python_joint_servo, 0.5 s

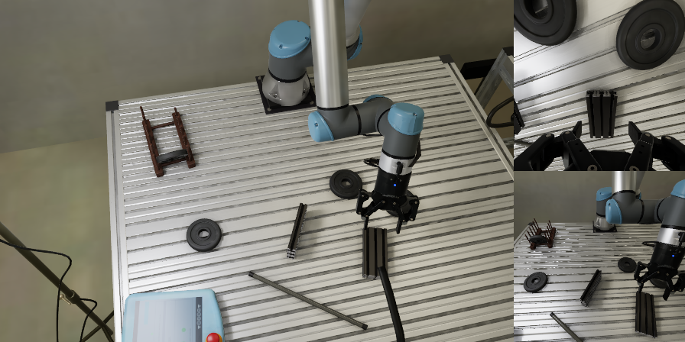R joints 91 -72 127 -173 -99 20, 563 98 67, 46 -17 -87, 36 93 1, 77. Camera 997 -316 1126, -53 12 -84, 22 98 0
arm.servo_j([1.589, -1.253, 2.225, -3.021, -1.734, 0.344])
arm.gripper.move(0.077)

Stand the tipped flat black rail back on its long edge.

arm.servo_j([1.578, -1.239, 2.236, -3.057, -1.734, 0.302])
